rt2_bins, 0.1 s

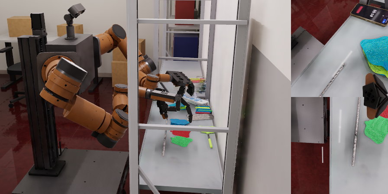R 487 -158 143, -1 0 -100, -77 64 1, 112, tips -94 -58 161, -150 -178 145, -125 -198 142, -37 -90 43, -19 -109 35. L 531 325 89, -17 4 -98, 17 98 1, 118, tips -94 57 161, -154 183 142, -130 204 138, -37 90 43, -19 109 34. Camera 508 -1777 851, -9 93 -34, 100 10 0

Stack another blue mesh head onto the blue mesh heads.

0 128 128 128 128 128 128 65 128 128 128 128 128 128 128 128 128 128 128 128 128 128 128 128 128 128 128 128 128 57 128 128 128 128 128 128 128 128 128 128 128 128 128 128 128
